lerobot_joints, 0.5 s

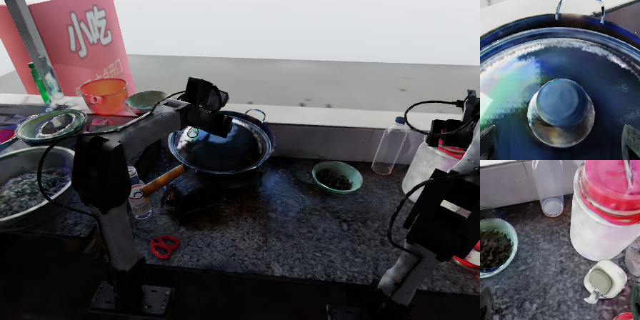R joints -39 86 102 -63 -22 -20, 333 -499 353, 74 -11 -67, -17 -99 -2, 97. L joints -22 94 90 -30 -4 4, 459 143 297, 79 -23 -56, -34 -94 -10, 85. Camera -328 -14 751, 79 8 -60, 11 -99 0
{"right_j1.pos": -39.2, "right_j2.pos": 86.0, "right_j3.pos": 102.5, "right_j4.pos": -62.7, "right_j5.pos": -21.9, "right_j6.pos": -20.2, "right_grip.pos": 99, "left_j1.pos": -21.6, "left_j2.pos": 94.5, "left_j3.pos": 90.5, "left_j4.pos": -30.5, "left_j5.pos": -4.4, "left_j6.pos": 3.6, "left_grip.pos": 86}

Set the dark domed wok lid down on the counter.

{"right_j1.pos": -39.2, "right_j2.pos": 85.3, "right_j3.pos": 102.5, "right_j4.pos": -62.7, "right_j5.pos": -22.1, "right_j6.pos": -20.3, "right_grip.pos": 99, "left_j1.pos": -21.3, "left_j2.pos": 102.1, "left_j3.pos": 92.6, "left_j4.pos": -23.1, "left_j5.pos": -4.0, "left_j6.pos": 4.3, "left_grip.pos": 45}
